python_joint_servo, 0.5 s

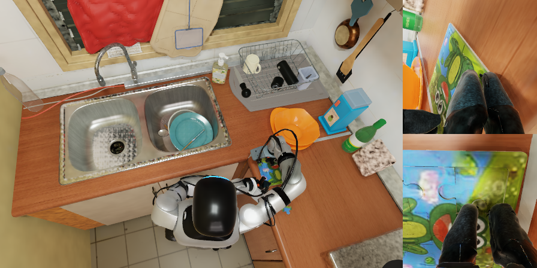R joints -96 -69 118 22 22 -5 64, 301 -263 15, -2 -1 -100, 97 25 -2, 12. L joints -56 -17 -79 21 18 25 -13, 188 -261 13, 22 -88 -43, -47 29 -83, 0. Camera -118 26 1010, 47 2 -88, 7 -100 2
right.servo_j([-1.682, -1.208, 2.060, 0.378, 0.383, -0.084, 1.125])
right.gripper.move(0.012)
left.servo_j([-0.981, -0.301, -1.377, 0.370, 0.307, 0.444, -0.227])
left.gripper.move(0.000)

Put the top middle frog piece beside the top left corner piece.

right.servo_j([-1.746, -1.238, 2.054, 0.364, 0.389, -0.087, 1.185])
right.gripper.move(0.005)
left.servo_j([-0.963, -0.282, -1.402, 0.389, 0.289, 0.473, -0.275])
